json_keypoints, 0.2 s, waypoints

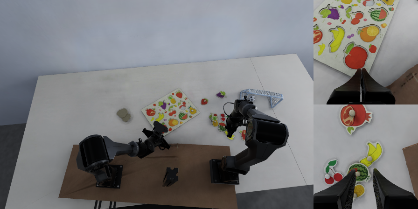R 211 -363 66, -4 -13 -99, -90 43 -2, 26. L 193 18 44, 52 -32 -79, -59 -81 -6, 0. Camera -98 40 976, 46 -1 -89, -3 -100 -1
{"right": {"points": [216.0, -346.8, 184.9, 231.8, -372.7, 66.5, 190.3, -352.9, 65.6]}, "left": {"points": [130.6, 56.2, 139.1, 187.1, 9.8, 43.4, 198.8, 26.0, 44.6]}}

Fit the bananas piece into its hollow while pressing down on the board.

{"right": {"points": [208.1, -349.6, 174.8, 222.5, -377.0, 56.6, 181.6, -355.5, 55.7]}, "left": {"points": [131.8, 52.4, 136.2, 188.9, 4.9, 41.5, 200.0, 21.5, 41.9]}}
